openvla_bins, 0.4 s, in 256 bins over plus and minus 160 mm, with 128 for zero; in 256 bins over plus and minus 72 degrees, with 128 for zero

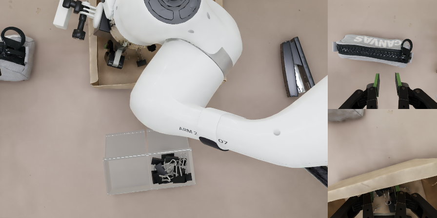R -98 -143 788, -32 -3 95, 22 -97 4, 37. L -311 -61 671, -4 -15 99, 98 -17 2, 36. Camera 805, 1 -3 -100

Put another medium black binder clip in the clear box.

127 128 130 128 128 128 112 128 128 128 128 128 128 115
